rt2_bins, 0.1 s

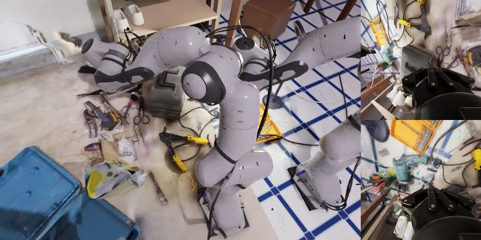R 486 72 203, 27 0 -96, -52 84 -15, 0. L 508 495 243, 8 -43 -90, 10 90 -42, 0. Camera -261 474 1056, 57 -13 -81, -23 -97 0

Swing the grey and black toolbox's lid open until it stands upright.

0 136 132 125 129 127 129 254 131 130 123 127 130 127 255
